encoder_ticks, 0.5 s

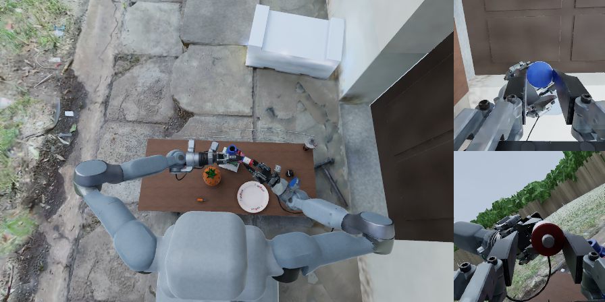R joints -17 18 -74 104 102 46 -49, 372 -116 451, 52 82 24, 79 -35 -51, 41. L joints -11 -42 85 -99 -143 19 36, 391 -87 450, 7 -100 -2, -2 -2 100, 25. Camera 70 -38 1529, 31 1 -95, 3 -100 0
1849,2251,1212,3232,3210,2576,1492,41,1921,1571,3018,917,416,2268,2462,25

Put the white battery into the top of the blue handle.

1766,2215,1277,3214,3222,2574,1439,42,1920,1571,3018,919,415,2267,2463,14
